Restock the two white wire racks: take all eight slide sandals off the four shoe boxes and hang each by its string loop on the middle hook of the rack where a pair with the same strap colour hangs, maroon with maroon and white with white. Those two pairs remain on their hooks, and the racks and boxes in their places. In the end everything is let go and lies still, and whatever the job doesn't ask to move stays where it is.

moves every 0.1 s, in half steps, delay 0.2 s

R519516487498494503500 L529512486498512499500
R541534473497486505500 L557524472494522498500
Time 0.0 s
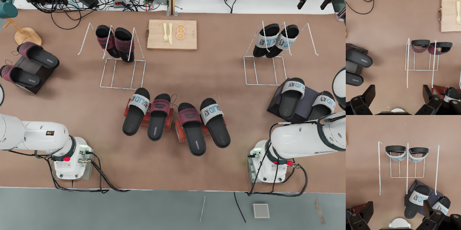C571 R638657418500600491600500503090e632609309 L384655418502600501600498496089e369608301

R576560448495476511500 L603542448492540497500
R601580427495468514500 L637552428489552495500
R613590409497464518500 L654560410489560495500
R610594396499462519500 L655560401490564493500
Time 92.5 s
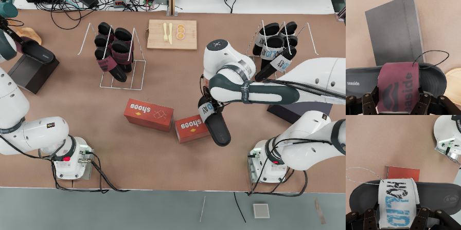C571 R548721334511596474542472414060e632607291 L290733431522596485421527554067e342636348

R527484500502506497490 L512482479
R524484500502504497490 L512482479
R519486501 L510482483
R515490503 L506482485
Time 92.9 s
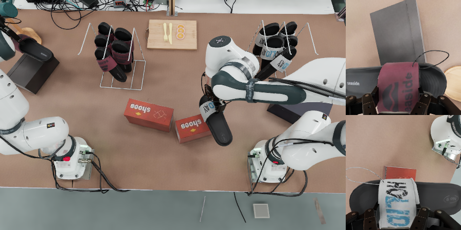C571 R550717334511596474541471413060e635608289 L291730430523596485421527555067e343634347

R510496502 L504484488
R507502505 L504488491
R504504505 L505494496
R499504504
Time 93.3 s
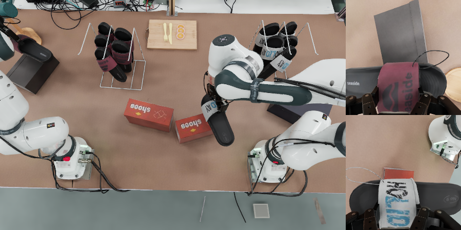C571 R552716333511596474540472413060e637608288 L291728429523596484420528554067e343633346

R498502503 L502504504
R496502502 L499506504
R496502502 L497506505
R494502501 L494504505
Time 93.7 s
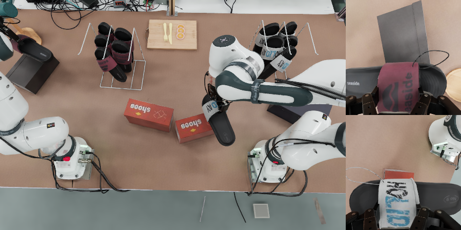C571 R552716334512596475540472413060e637608288 L292727428523596484420528553067e344632345

R494502501 L494504505
R494502501 L494504505
R494502501 L494504505
R494502501 L494504505
R494502501 L495504504
R494502501 L495504504
R494502501 L496504502
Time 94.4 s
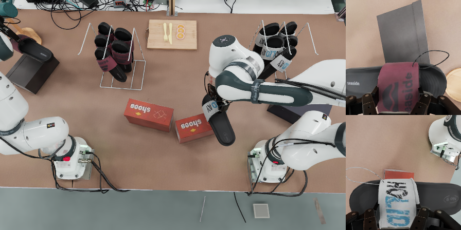C571 R552716334512596475540472413060e637608288 L292727428523596484420528553067e344632345

R494502501 L496504502
R494502501 L496502502
R494502501 L496500502
R496500502 L496498502
L496498502
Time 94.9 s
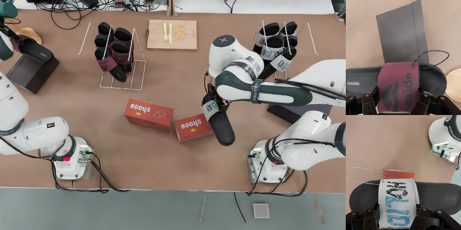C571 R552716334512596475540472413060e637608288 L292728428523596484420528553067e344632345

L498498503
L498498503
hold
hold
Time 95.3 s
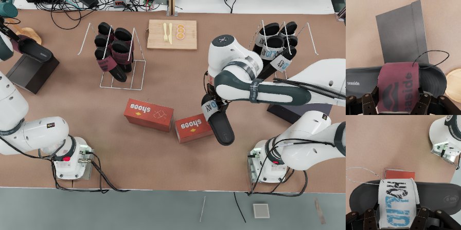C571 R552716334512596475540472413060e636608288 L292728428523596484420528553067e343632345

hold
hold
hold
hold
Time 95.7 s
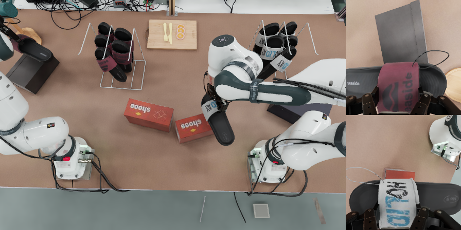C571 R552716334512596475540472413060e636608288 L291728429523596484420528553067e343632345

L502498497
R491498533501504513490 L529472501510500493490
R483498566502508526490 L554448504519500487490
R470496619502514543490 L596408506535502475490
R466496655501516557490 L630378503547504467490
R464498676503520568490 L654360494556504466490
R466504684505522572490 L662356485559502465490
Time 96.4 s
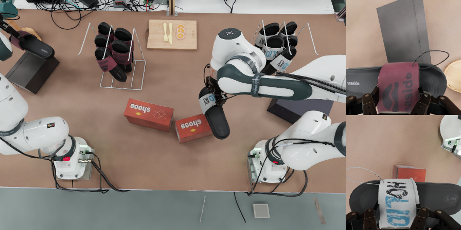C571 R548715345499598478540480411060e637608290 L297722432528596492422528555067e345629342

R475516678515524572490 L671364476560502467490
R485528671522526569490 L675374474559502468490
R503540632526524557490 L679390472560500471490
R515546594526522543490 L682398472559500475490
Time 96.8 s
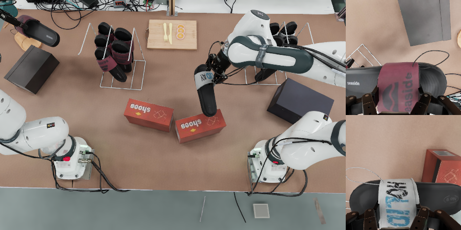C571 R543714370465592483535496407060e636608295 L314703435542590513427525563067e350618328

R523546558527520531490 L687412468558500477490
R525542537526520526490 L690422463558500480490
R533538523527520521490 L692436457556500483490
R543536516527520517490 L691448451555498488490
